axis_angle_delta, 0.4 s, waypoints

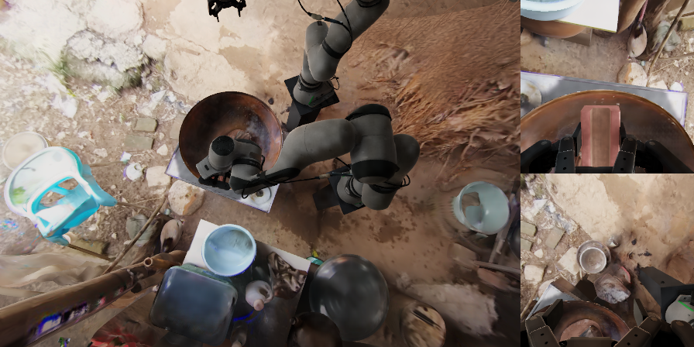R 306 -561 501, 0 0 -100, -99 11 0, 89. L 585 17 320, 21 -1 -98, 81 -56 18, 47. Camera 493 289 1413, -7 -19 -98, -93 36 0

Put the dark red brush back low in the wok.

right position: -0.1 -0.1 0.0; rotation: 0.97 -0.17 -0.17 0.3
left position: -0.7 -12.9 -4.5; rotation: 0.24 -0.38 -0.89 17.4; gripper: 0.7
